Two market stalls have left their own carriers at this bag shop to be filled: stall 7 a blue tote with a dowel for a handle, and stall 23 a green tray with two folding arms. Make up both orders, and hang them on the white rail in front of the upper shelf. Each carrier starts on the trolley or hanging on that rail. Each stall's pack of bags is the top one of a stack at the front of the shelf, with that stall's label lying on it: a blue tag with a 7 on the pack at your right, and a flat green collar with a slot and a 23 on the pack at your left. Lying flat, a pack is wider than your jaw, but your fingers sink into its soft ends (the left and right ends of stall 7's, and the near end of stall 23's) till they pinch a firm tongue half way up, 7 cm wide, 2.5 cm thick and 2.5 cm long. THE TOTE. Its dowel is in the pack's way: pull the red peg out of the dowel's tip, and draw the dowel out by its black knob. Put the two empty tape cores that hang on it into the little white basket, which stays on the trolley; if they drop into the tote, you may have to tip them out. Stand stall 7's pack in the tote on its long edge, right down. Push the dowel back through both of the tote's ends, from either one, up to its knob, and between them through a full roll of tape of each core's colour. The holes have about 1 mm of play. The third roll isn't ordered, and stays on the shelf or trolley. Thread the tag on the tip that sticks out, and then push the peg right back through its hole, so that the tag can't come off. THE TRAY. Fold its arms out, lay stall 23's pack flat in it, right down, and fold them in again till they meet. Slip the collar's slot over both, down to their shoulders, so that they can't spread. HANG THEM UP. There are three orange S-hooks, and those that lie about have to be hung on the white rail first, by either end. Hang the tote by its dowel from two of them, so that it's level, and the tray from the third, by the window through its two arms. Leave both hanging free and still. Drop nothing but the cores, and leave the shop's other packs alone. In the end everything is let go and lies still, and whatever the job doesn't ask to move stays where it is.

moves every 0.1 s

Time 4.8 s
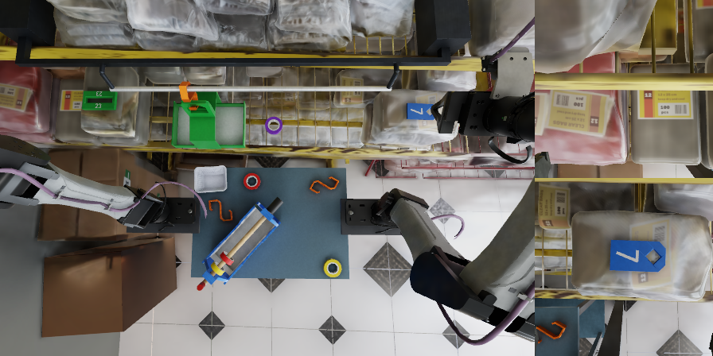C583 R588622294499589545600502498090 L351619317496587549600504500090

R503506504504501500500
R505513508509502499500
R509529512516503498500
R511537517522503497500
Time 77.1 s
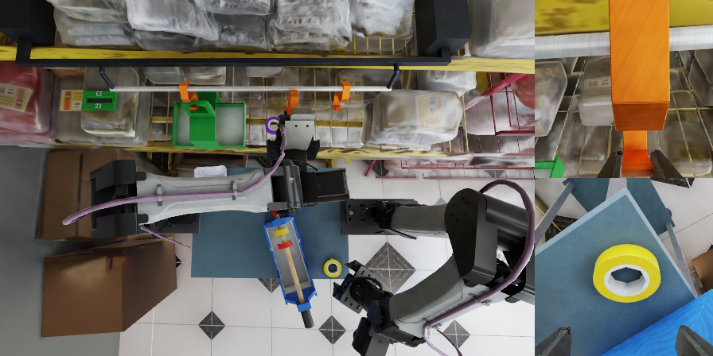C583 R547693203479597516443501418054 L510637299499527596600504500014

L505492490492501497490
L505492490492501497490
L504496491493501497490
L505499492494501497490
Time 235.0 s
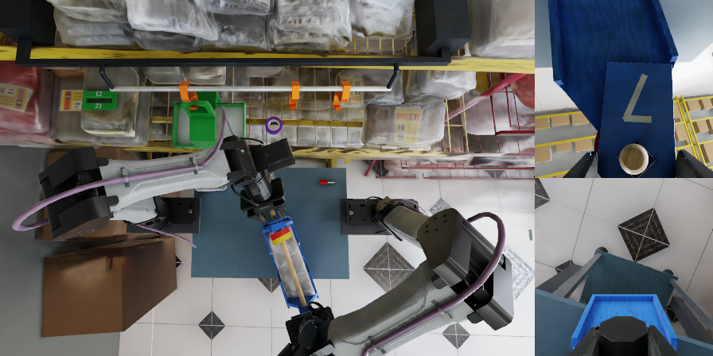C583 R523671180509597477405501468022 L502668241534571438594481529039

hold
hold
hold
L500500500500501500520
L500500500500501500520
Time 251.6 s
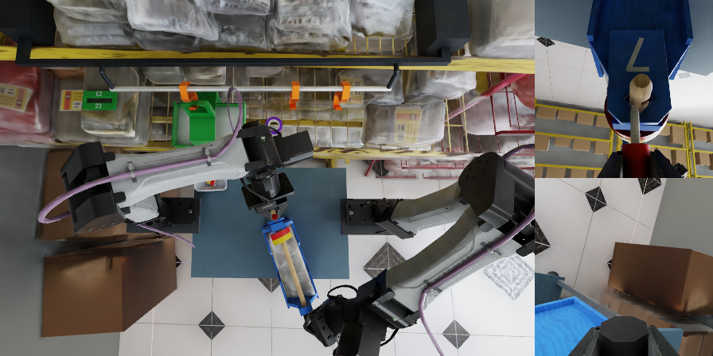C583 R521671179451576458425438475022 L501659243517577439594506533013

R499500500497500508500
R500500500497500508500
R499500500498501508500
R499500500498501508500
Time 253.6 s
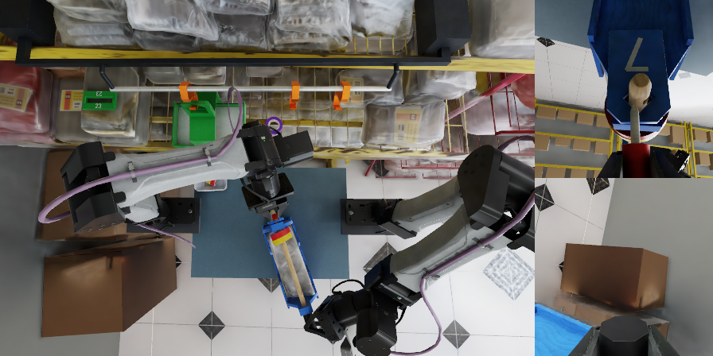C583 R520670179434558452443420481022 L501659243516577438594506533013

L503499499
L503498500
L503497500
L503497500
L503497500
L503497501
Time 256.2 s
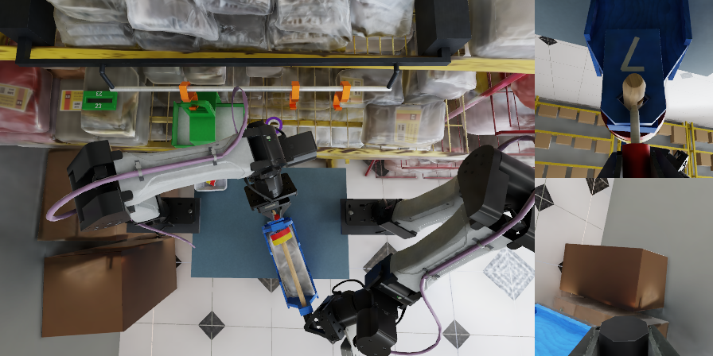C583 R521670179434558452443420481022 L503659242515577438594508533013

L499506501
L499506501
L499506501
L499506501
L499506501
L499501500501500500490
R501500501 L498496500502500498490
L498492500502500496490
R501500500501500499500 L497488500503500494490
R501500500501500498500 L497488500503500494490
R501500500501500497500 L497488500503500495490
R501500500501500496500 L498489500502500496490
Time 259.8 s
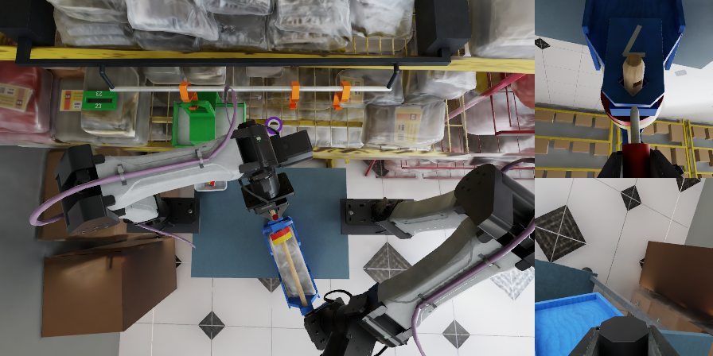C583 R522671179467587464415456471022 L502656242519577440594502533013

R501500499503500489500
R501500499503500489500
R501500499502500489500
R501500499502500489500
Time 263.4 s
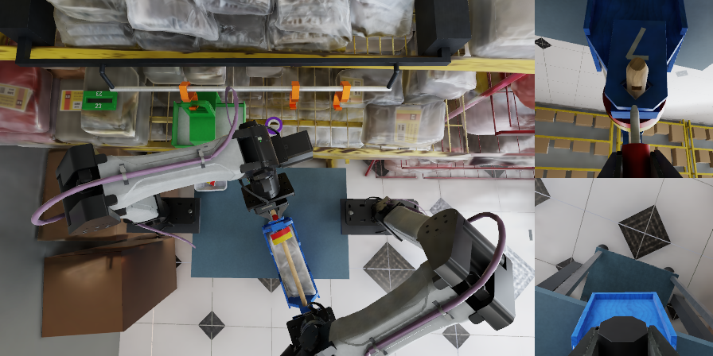C583 R523671180509597478405501468022 L502657242518577439594503533013

L502507501
L502505501
L502503501
L502503501
L501503501
L501503501
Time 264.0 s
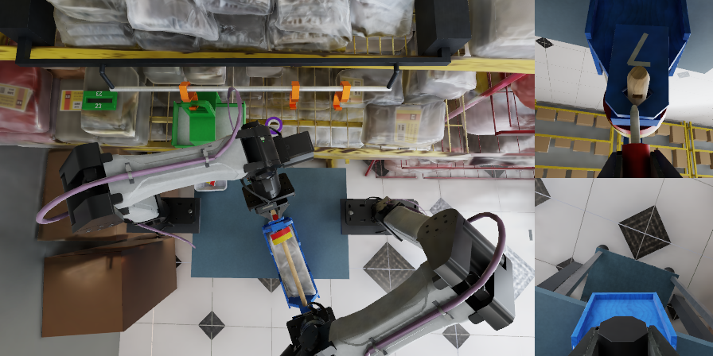C583 R523671180509597478405501468022 L502658242517577439594505533013

L501502501
hold
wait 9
L502499501
L503499501
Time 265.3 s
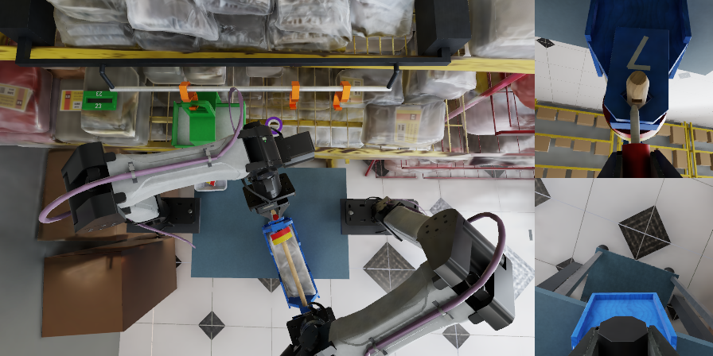C583 R523671180509597478405501468022 L502659242517577439594506533013

L502499501
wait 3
L498499499
L497499500
L498499500
L498499499
L498499499
L498499499
L498499500
L498499499
hold
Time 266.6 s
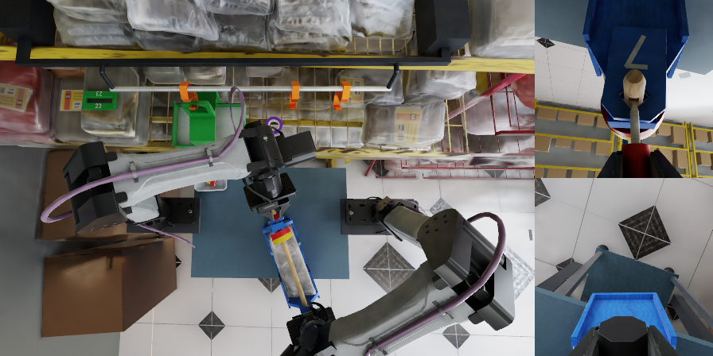C583 R523671180509597478405501468022 L502658243517577439594506532013

hold
hold
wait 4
L499501500
L499502500
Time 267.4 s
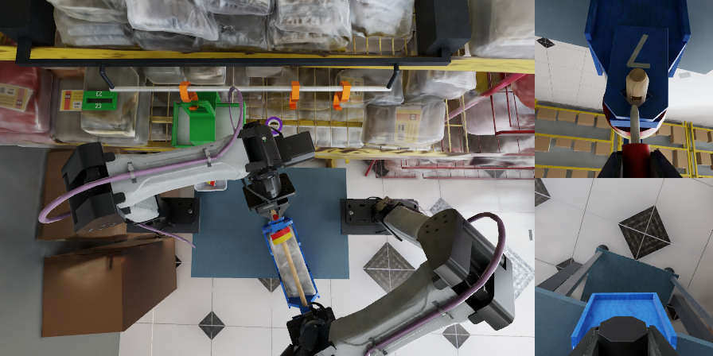C583 R523671180509597478405501468022 L502658242517577439594506532013

L500503500500500501490
L501504501
L502505501500500502490
L502506501
L502508501499500503490
L502508502
L502508501
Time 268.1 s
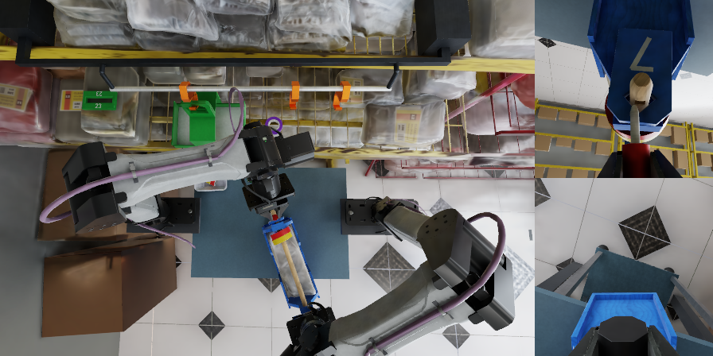C583 R523671180509597478405501468022 L502659242516577439594507532013

L502507501
L502506501
L502506501
L502506501
L502505501
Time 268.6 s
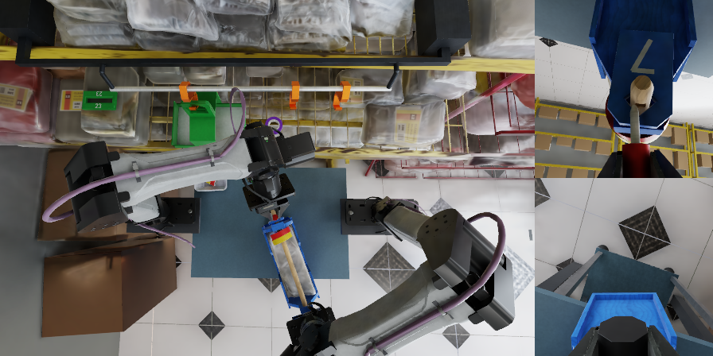C583 R523671180509597478405501468022 L502659242515577438594508532013

L502504501
L502504501
L502504501
L502504502
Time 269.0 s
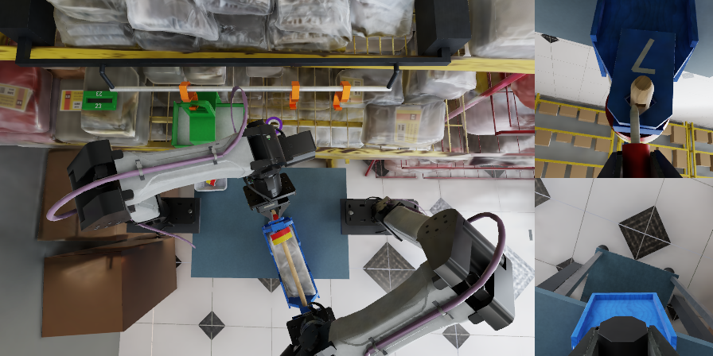C583 R523671180509597478405501468022 L502659242514576437594510533013

L502504502
L502504502
L502504502
L502504502
L502504502
L502503502
L502502502502500499490
L502502502
L502501502
L502501502502500498490
L502500502502500498490
L502501502502500498490
L502500502502500498490
L502501502502500498490
L503501502502500498490
L502501502
L503502502
L502502502
L502502502
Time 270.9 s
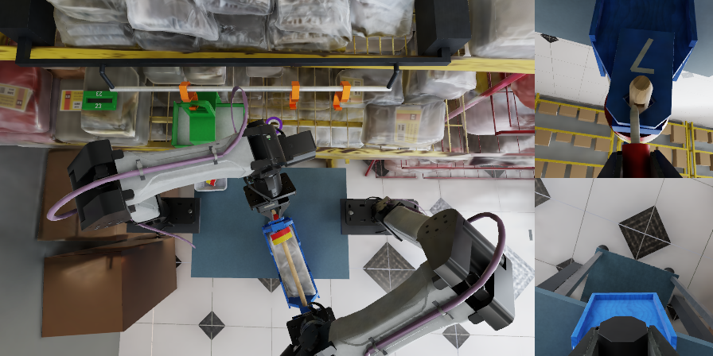C583 R523671180509597478405501468022 L502659242515576437594509533013

L501503501
L501504501501500500490
L501504501
L501504501
L501504501
L501504501
L501504501
L501504501
L501504501
L501503501
L501503501
L501504501
L501504501
L501503501
L501503501
L501502501
L501501501
L501500501501500499490
L501499501
L501499501
L502498502
L502498502
L502498502
L502498502
L503499502
L503499502
L503500502
L502500502
L502501502
L502501501
L502502501
L500502499499500501490
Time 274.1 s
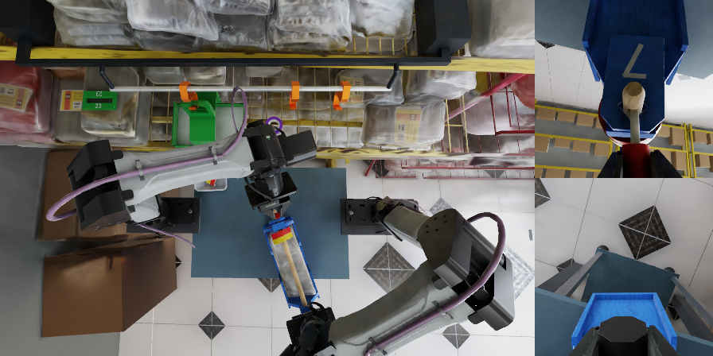C583 R523671180509597478405501469022 L503660243516578439594507533013

L499502499
L500502499
L500501498
L500501498
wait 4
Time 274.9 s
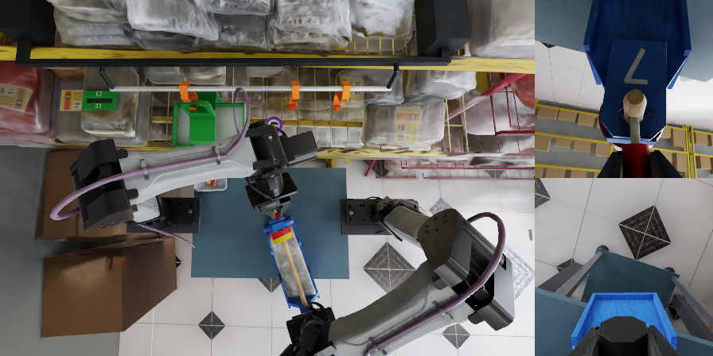C583 R523671180509597478405501469022 L503661243515578439594508533013

L499498499
L499497499
L499497499
R500500501500499500522 L500500498
R500500501500499500522 L500503498
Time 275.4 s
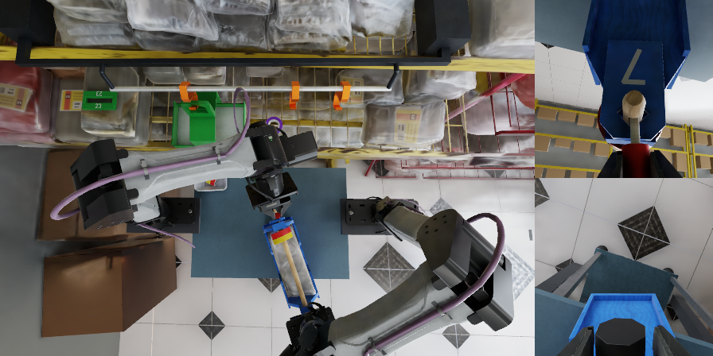C583 R523672179509597478405501468036 L503661243515578439594508533013

R500499501500500500513 L499506498
R501497501 L499507499
R501496501 L499507499
R501496501 L499506498
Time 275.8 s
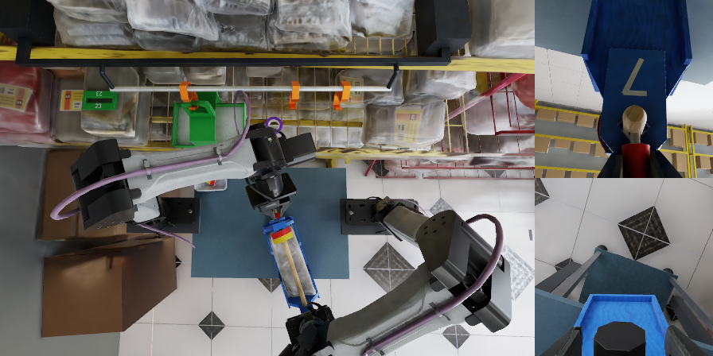C583 R523672179509597478406501467043 L503664243516578439594507533013

R501496500 L499505498
R501496500 L499502498
R501497501
R500497501
R500497500
R500497500
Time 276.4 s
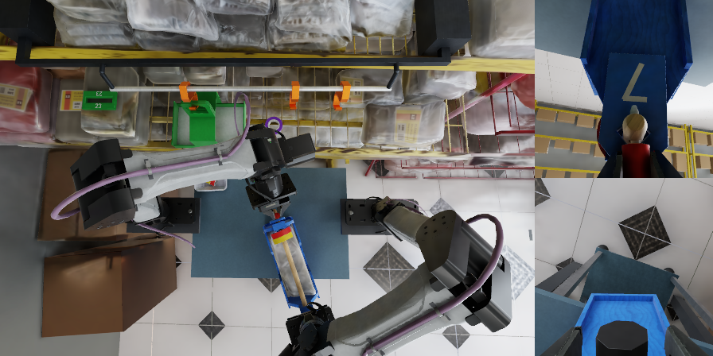C583 R523672180509597478405501468043 L503664243516578439594507533013

R500497500
R500498500
hold
hold
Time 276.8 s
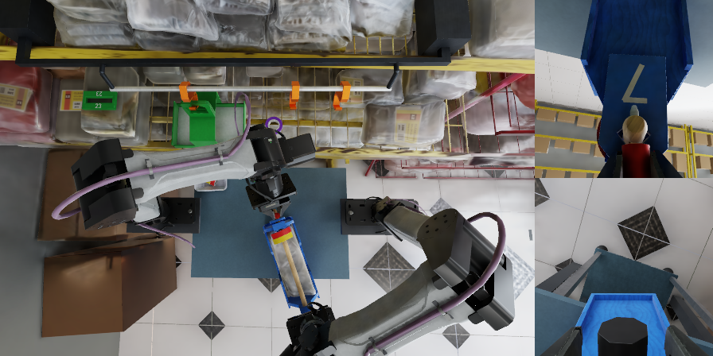C583 R523671180509597477405501468043 L503665243516578439594507533013

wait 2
L499500499499500501524
L499500499499500501524
L499499499499500501519
L498499499
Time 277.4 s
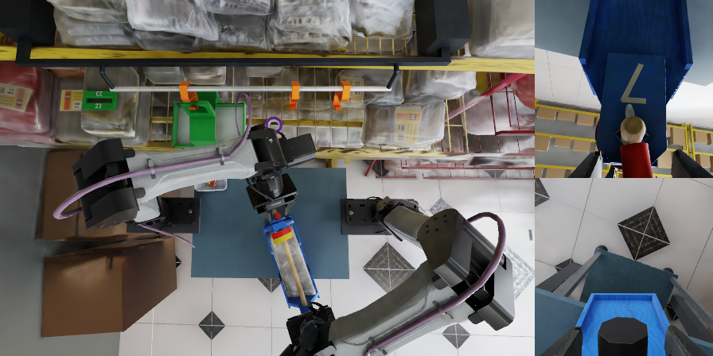C583 R523671180509597477405501468043 L503665243516577438594507533035

L498499500
L498499500
L498499500
L498499500
hold
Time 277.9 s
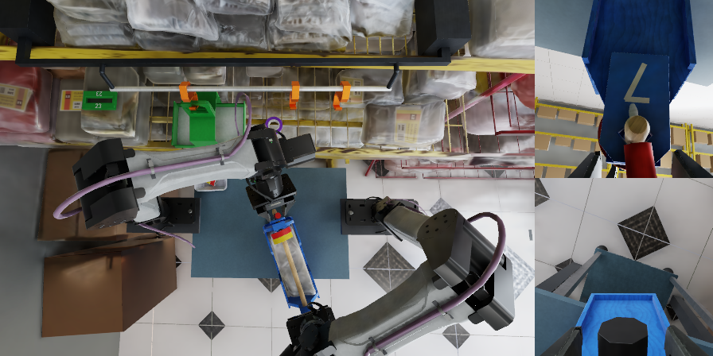C583 R523671180509597477405501468043 L503665243515577438594508533035

hold
hold
hold
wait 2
R503494492 L499489503
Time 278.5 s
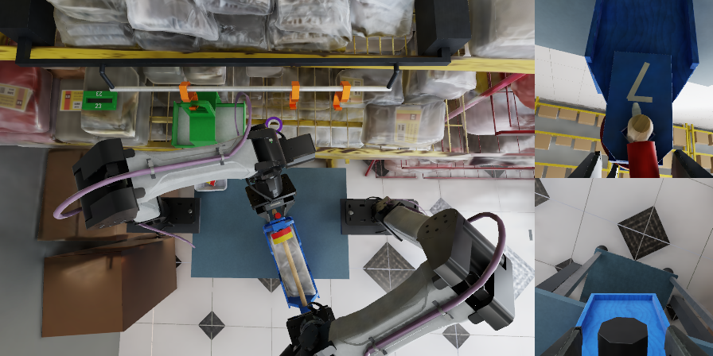C583 R523671180509597477405501468043 L503664243515577438594509533035

R506489484 L497478505500500501500
R508483479 L496470507501501500500
R507479477500502500500 L495468508501502500500
R508477489503508501500 L492478504502507499500
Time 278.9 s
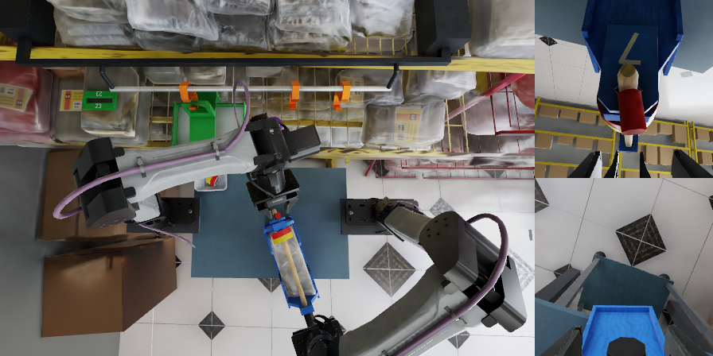C583 R525666174507597476405499468043 L504656245515577438595506531035

R511475499505513501500 L490486499504512498500
R518462511507519503500 L488498490508527494500
R522443517505524506500 L487504484512540491500
R523433521503524509500 L486510481515552491500
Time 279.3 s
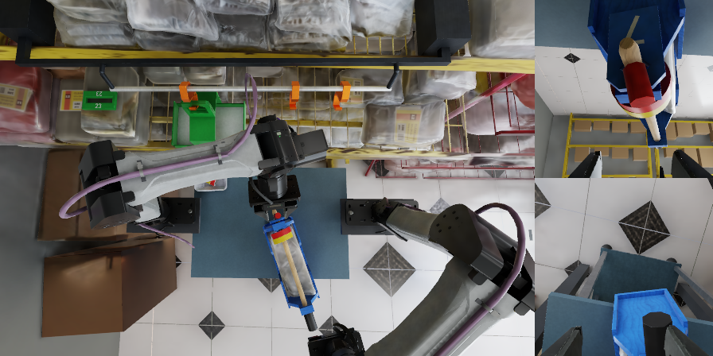C583 R532655175501598479402498482043 L502654241505580440600498506035

R523435525502523509500 L483513482518557493500
R517454525503519507500 L482513488520559494500
R513469521503516504500 L482512492522560493500
R505484514503511502500 L487509496522561490500
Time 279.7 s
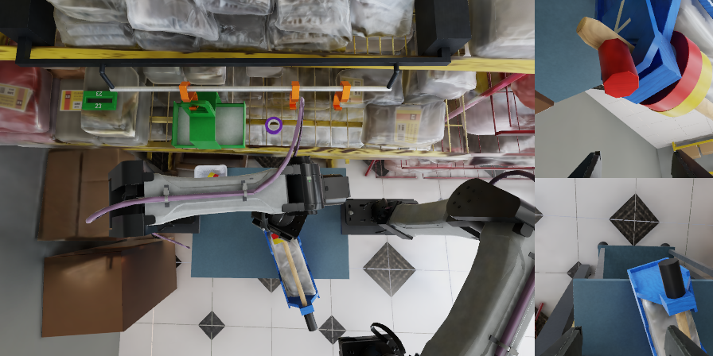C583 R539640181492598480400492498043 L499657233482590459585493448035

R500491507502507502500 L491507499523561487500
R498494502501504502500 L499505500523560483500
R497494499500502503500 L505504501524559479500
R497493497499501503500 L516501500525559473500
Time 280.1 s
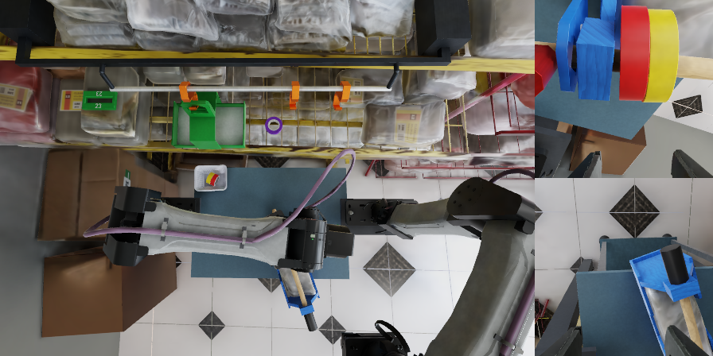C583 R539640183492598483400492503043 L497659228480597489538497408035

R497493496498501503500 L524497499525558468500
R497494497 L531494496526557464500
R498497498 L537493493526557462500
R499498499 L537495489529556463500
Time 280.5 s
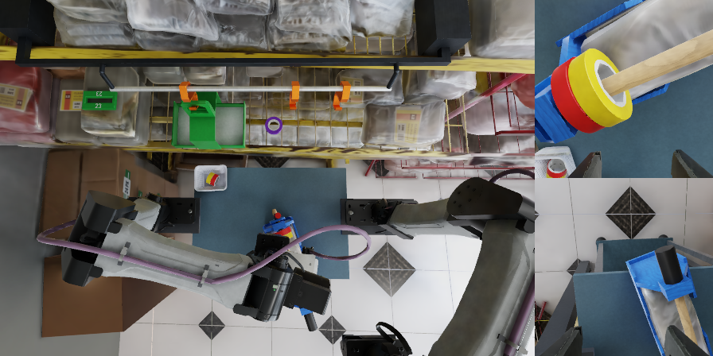C583 R539638183490598482401490503043 L500661224510599513480515403035

L538495486530556464500
L532496482533554467500
L527495480535553469500
L519489479533546471500
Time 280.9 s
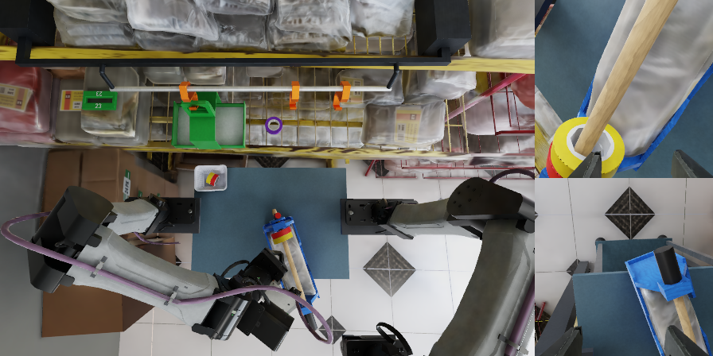C583 R539638182489598482401490503043 L501667218542587524437547439035

L513484479530539472500
L513478483522528475500
L513476487516521478500
L515477493509511482500
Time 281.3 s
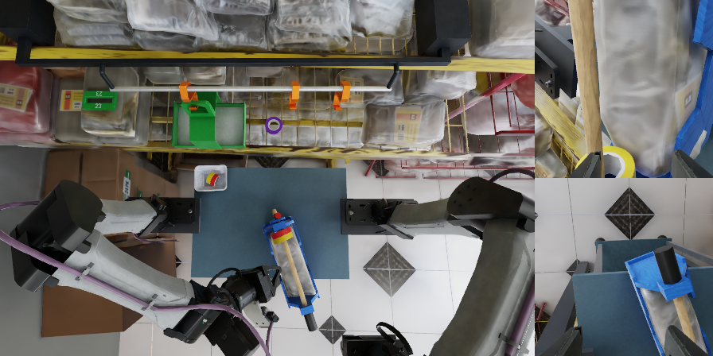C583 R539638183489598482401490504043 L500666212562574524430567476035

L513480498504505486500
L511483500501501488500
L508485500499499490500
L506487501499498491500
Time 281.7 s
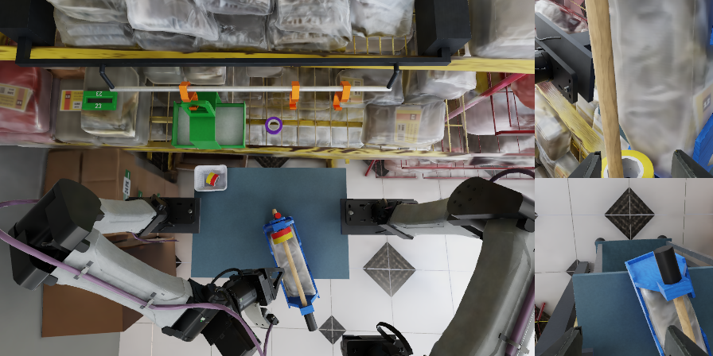C583 R539638183489598482401490504043 L502665212566571524432571480035

L506487501498498491500
L505489500498499493500
L504492500498499495500
L503496499
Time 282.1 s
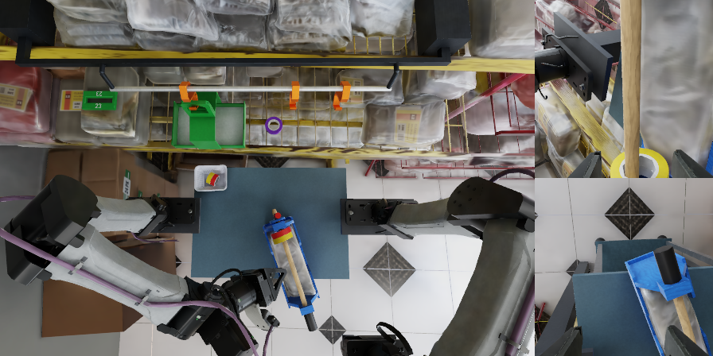C583 R539638183489598482401490504043 L504662212571566524437575479035

hold
hold
L499502500
L499502500
L499502500
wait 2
L506506502
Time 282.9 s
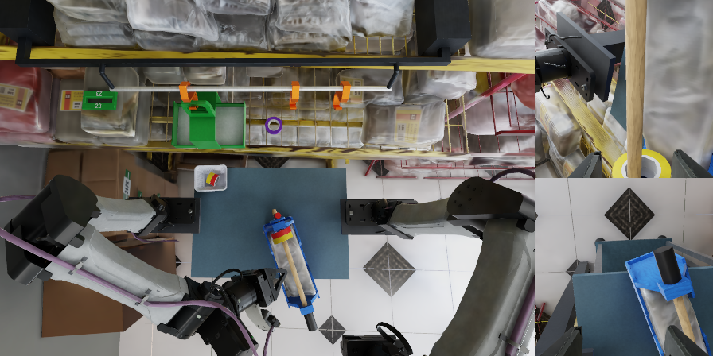C583 R539638182489598482401490504043 L504661212571566524438575478035

L512511503500501499500
L518516505
L521521507
L520519504
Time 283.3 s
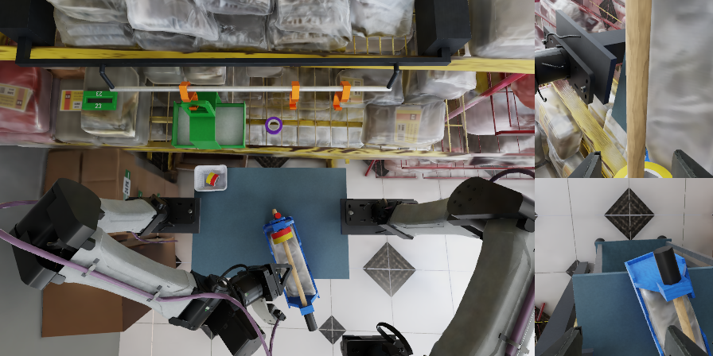C583 R539638182489598482401490504043 L508665214572565525439576479035

L518516501
L515513499
L514513500
L509510500
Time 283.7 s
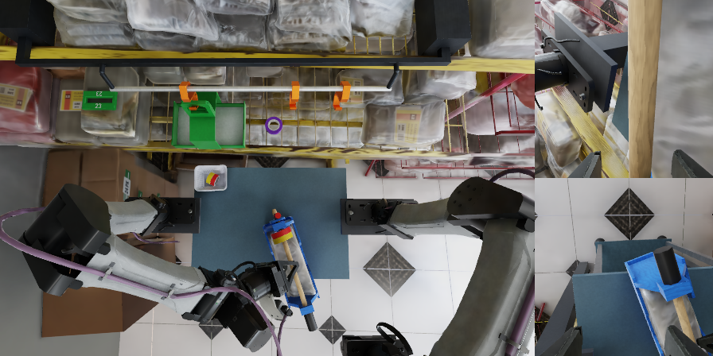C583 R539638182489598482401490504043 L512668215573564524439576479035

L506508500
L504506499
L503506500
L502507500
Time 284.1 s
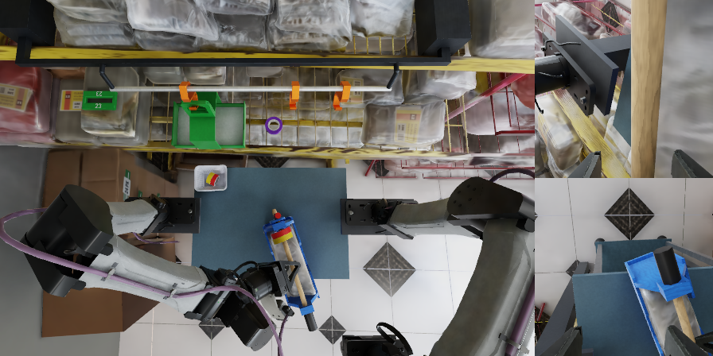C583 R539638182489598482401490504043 L512668214573564523439577479035

L502507500
L502506500
L501504500
hold
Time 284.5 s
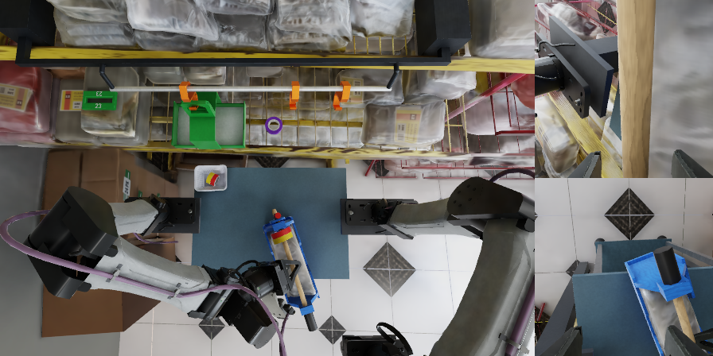C583 R539638182489598482401490504043 L513670215572565523438576479035

hold
hold
L500500500501500500464
L500500500501500500464
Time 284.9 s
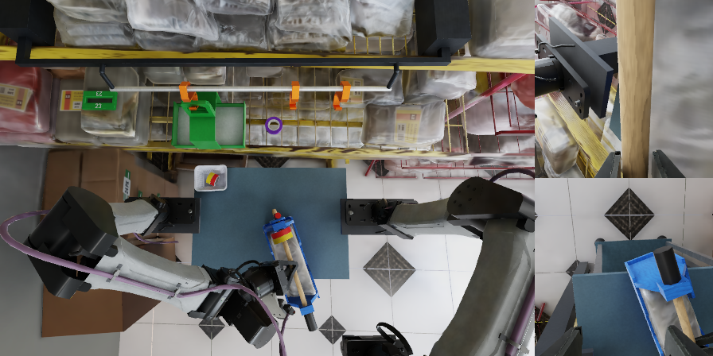C583 R539638182489598482401490504043 L513670215572565523438576479013

L500500500501500500485
L499500500500500501490
L500500500500500501490
L500500500500500501490
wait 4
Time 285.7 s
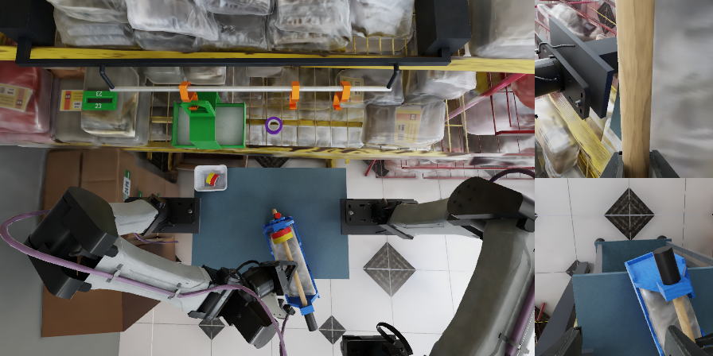C583 R539638182489598482401490504043 L513670215572566523438575480011

L499500502
L499500504
L498501505
L497501507
L497501509
L496501510
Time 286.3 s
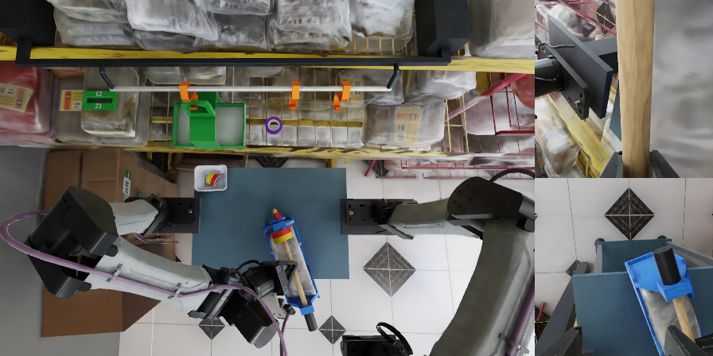C583 R539638182489598482401490504043 L513670215572566522437575480011

L495494511
L495488510
L495476510
L496464509
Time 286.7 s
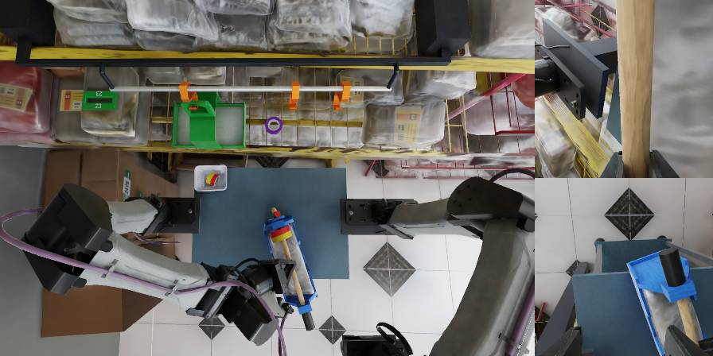C583 R539638182489598482401490504043 L511670216569569521434572480011

L498457510502497498490
L503449509502496494490
L508446513501493491490
L512443517499490488490
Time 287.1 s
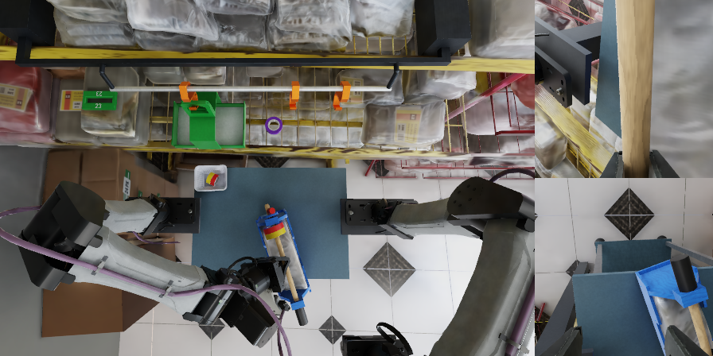C583 R539638182489598482401490504043 L508668218561575525426565482011

L514442527498484487490
L515440535498479487490
L515436546498472486490
L514434555499467486490
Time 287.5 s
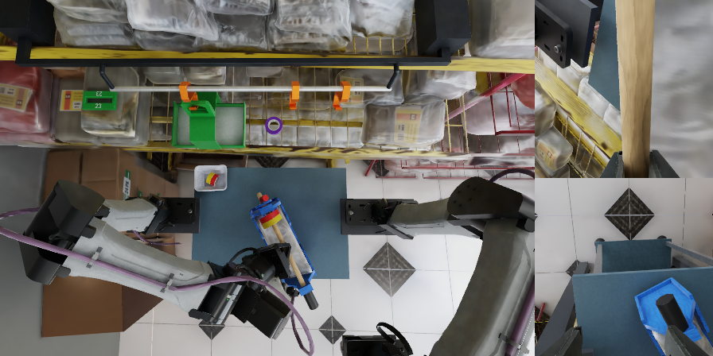C583 R539638182489598482401490504043 L508661228552578534429562467011

L513434562501464485490
L510438567504462486490
L508443570507462487490
L507446572509463488490
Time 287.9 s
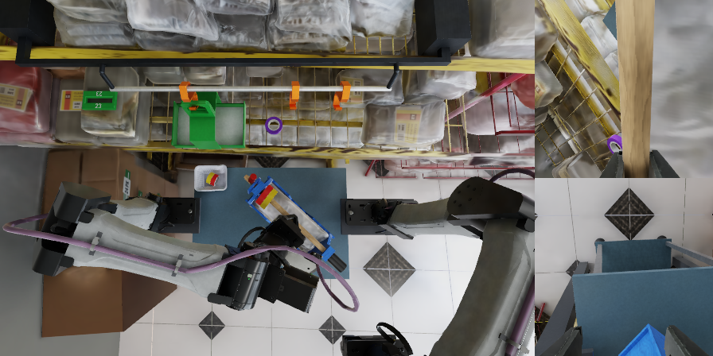C583 R539638182489598482401490504043 L511651245538579548446561442011

L508450573511464487490
L510452574514466487490
L512456575516467488490
L513458577519469488490
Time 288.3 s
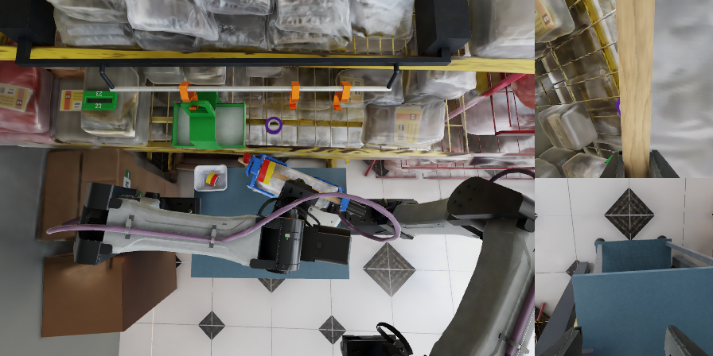C583 R539638182489598482401490504043 L515647265519578560469563429011

L511459575521473489490
L508458571523476490490
L505456562523481492490
L503454555524484492490
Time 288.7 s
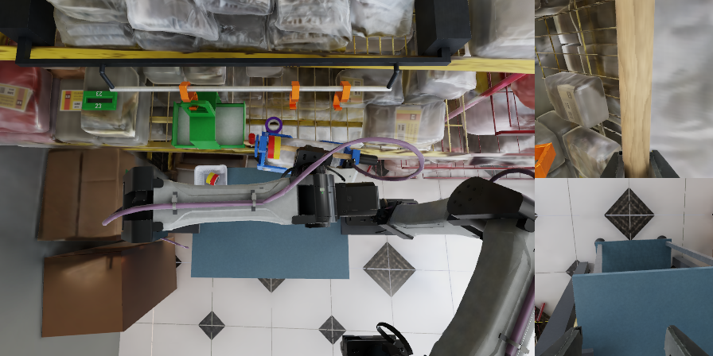C583 R539638182489598482401490504043 L520647283506573568488568428011

L501455544522488493490
L500455537521490494490
L499456527519493494490
L497457520519496494490
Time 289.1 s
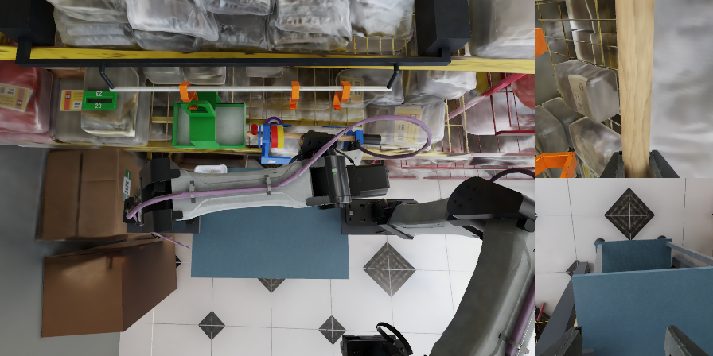C583 R539638182489598482401490504043 L521646290500570571494571430011

L496457517518497495490
L495457516518498495490
L496458516518498495490
L496458516518498495490
